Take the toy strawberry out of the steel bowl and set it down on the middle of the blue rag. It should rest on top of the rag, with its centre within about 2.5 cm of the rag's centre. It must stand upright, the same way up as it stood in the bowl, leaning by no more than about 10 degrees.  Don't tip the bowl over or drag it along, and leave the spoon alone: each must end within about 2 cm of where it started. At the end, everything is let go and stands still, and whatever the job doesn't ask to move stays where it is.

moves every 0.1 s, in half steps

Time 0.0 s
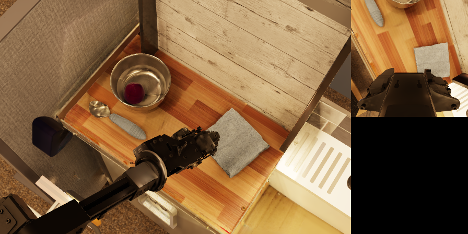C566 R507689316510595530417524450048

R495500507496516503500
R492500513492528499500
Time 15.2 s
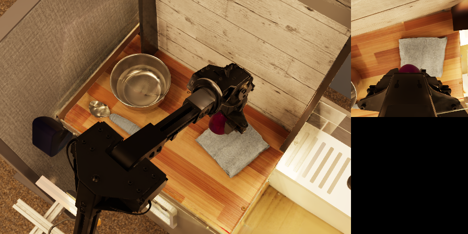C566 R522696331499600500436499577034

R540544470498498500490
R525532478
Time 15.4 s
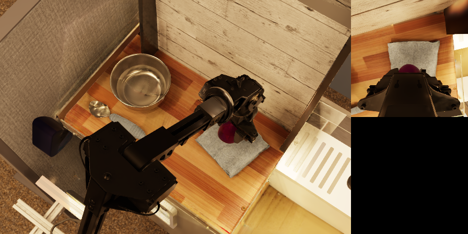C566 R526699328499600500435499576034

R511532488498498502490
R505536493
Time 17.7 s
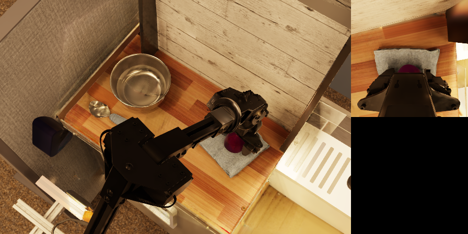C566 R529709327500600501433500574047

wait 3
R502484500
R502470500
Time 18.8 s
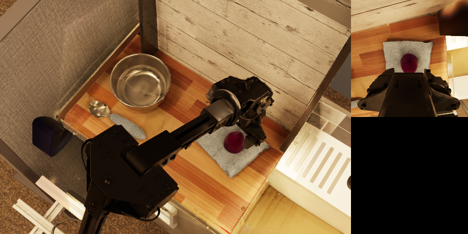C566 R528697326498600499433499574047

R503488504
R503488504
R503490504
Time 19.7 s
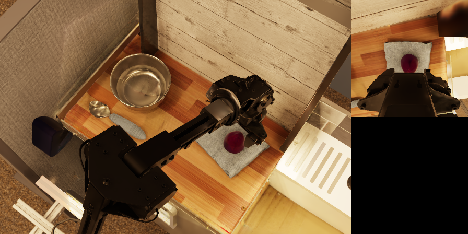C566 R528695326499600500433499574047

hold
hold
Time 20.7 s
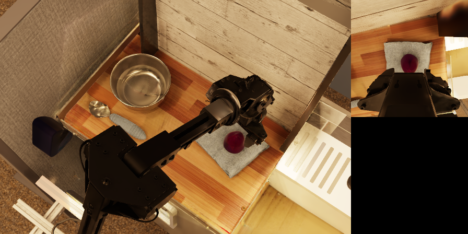C566 R528695326498600500433499574047

done
